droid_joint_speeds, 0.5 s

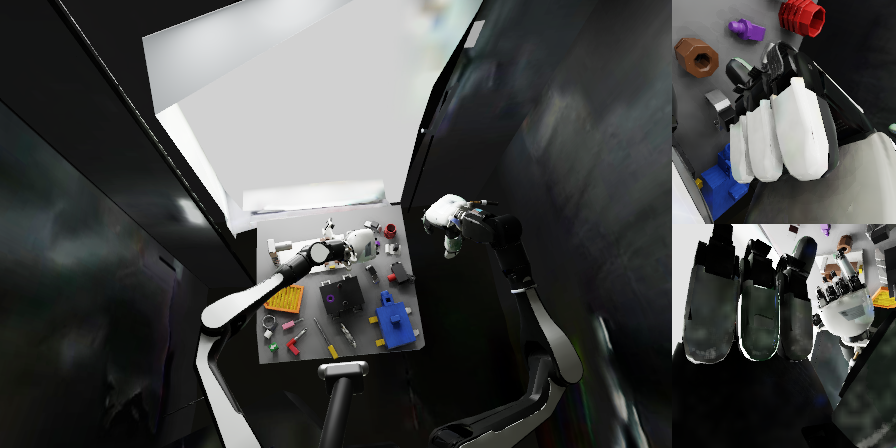R joints 22 -50 82 6 -58 -87, 481 -273 197, -40 46 -79, -90 -37 23, 69, tips 45 116 73, 50 24 82, 23 78 2, 36 76 -13, 48 75 -28. L joints 14 -97 92 127 -22 -24, 517 -43 53, -10 -5 -99, 30 -95 2, 38, tips 30 -108 66, 35 -48 72, 9 -85 -1, 27 -83 -16, 40 -82 -29. Camera 74 8 1189, 43 0 -90, -4 -100 -2

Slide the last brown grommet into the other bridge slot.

[0.00, 0.00, 0.00, 0.00, 0.00, 0.00, 0.22, 0.000, 0.000, 0.000, 0.000, 0.000, 0.000, 0.000, 0.000, 0.000, 0.000, 0.000, 0.000, 0.000, 0.000, 0.000, 0.00, -0.04, 0.03, 0.04, 0.02, -0.08, 0.55, 0.000, 0.000, 0.000, 0.000, 0.000, 0.000, 0.000, 0.000, 0.000, 0.000, 0.000, 0.000, 0.000, 0.000, 0.000]
